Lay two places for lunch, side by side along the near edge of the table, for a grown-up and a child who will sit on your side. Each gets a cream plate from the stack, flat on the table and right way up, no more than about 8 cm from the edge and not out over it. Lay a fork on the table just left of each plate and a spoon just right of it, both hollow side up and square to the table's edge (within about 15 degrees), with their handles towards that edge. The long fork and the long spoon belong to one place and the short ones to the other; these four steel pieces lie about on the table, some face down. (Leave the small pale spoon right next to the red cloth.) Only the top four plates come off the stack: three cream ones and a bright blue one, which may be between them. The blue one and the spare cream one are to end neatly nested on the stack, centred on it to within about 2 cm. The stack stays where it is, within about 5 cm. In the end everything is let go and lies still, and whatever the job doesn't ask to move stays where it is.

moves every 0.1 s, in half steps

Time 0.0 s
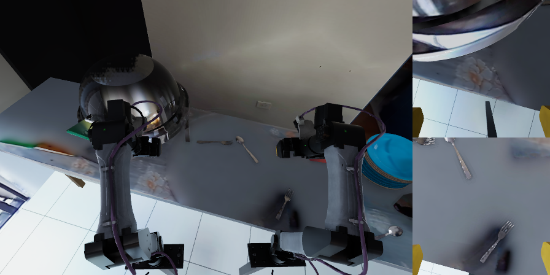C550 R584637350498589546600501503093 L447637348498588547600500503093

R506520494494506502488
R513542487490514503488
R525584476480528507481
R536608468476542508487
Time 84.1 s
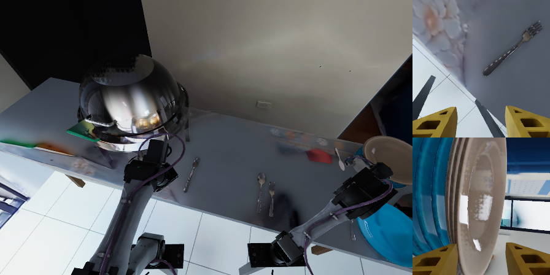C550 R702681359582523552520403511034 L467665335505591541578471555036

R500538496494504506500
R498516498
hold
R496494502
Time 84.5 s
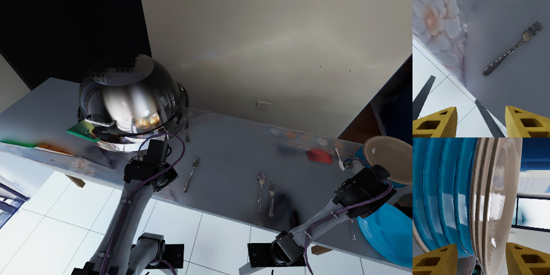C550 R702685358583526550522403513035 L467665335505591541578471555036

R496494502
R498494502
R498494500
R498494500
R498494500
R498496500
R498494500
R498496500
R500496500
R502496502
R504496502502500500492
R504498504502500500492
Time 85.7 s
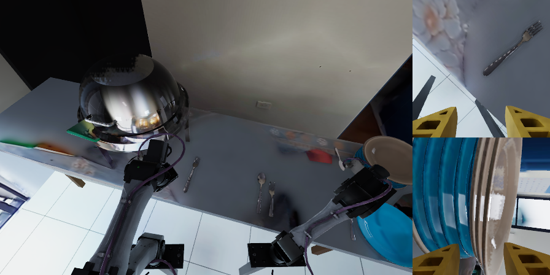C550 R702685359583526550522403513029 L467665335505591541578471555036

R504496504502500500495
R504496504
R504496504502500500474
R504496504502500500474
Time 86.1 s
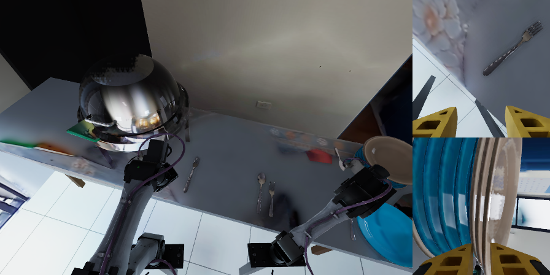C550 R702685359583525550522403512006 L467665335505591541578471555036

R504496504500500498491
R504502500
R504502500
R504502502
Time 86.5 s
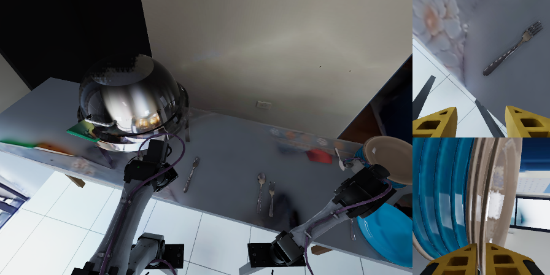C550 R702684359583525551522403512002 L467665335505591541578471555036

hold
hold
hold
hold
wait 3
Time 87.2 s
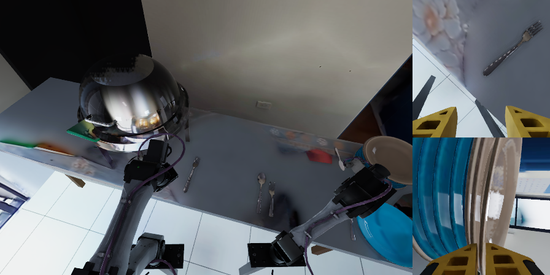C550 R703684359583525550522403512002 L467665335505591541578471555036

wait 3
R498490498502500498499
R496478496504500496499
R494450494507500492499
R490424493509500487499
R487414491511500485499
R485402491511500483499
R487404491511500483499
R490408493511500483499
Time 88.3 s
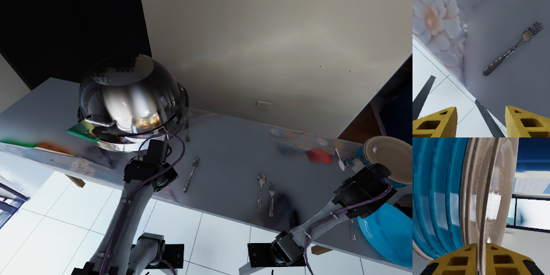C550 R702683359583525550522403513002 L467665335505591541578471555036

R490414493511500485499
R492414493511500483499
R492414493511500483499
R492416493511500483499
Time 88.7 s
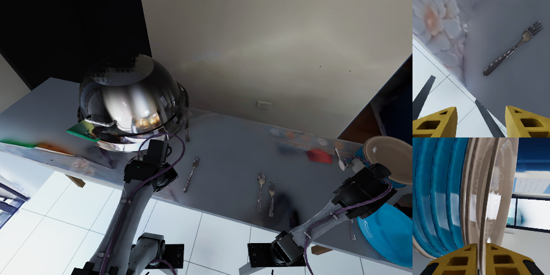C550 R702682359583525550522403513002 L467665335505591541578471555036

R494416496511500483499
R498424498511500485499
R500442500509500487499
R502468500505500492499
